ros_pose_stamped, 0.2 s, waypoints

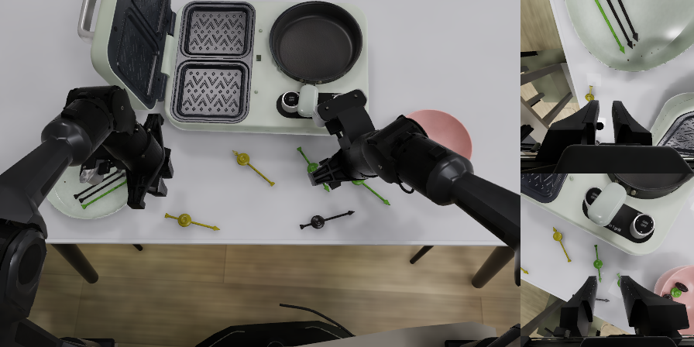R 302 -99 72, 30 19 -94, 43 -90 -5, 35. L 276 186 69, -11 -16 -98, 99 -10 -9, 17. Camera 2 -4 857, 34 4 -94, 0 -100 -4
right_pose: {position: {x: 0.3023, y: -0.0995, z: 0.0724}, orientation: {x: -0.960, y: -0.215, z: -0.168, w: 0.062}}
right_gripper: {position: 0.0352}
left_pose: {position: {x: 0.2763, y: 0.1858, z: 0.0695}, orientation: {x: 0.737, y: 0.669, z: -0.093, w: 0.022}}
left_gripper: {position: 0.0170}

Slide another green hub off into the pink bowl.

right_pose: {position: {x: 0.3067, y: -0.0840, z: 0.0686}, orientation: {x: -0.949, y: -0.240, z: -0.195, w: 0.062}}
right_gripper: {position: 0.0364}
left_pose: {position: {x: 0.2727, y: 0.1686, z: 0.0734}, orientation: {x: 0.753, y: 0.646, z: -0.118, w: 0.031}}
left_gripper: {position: 0.0219}
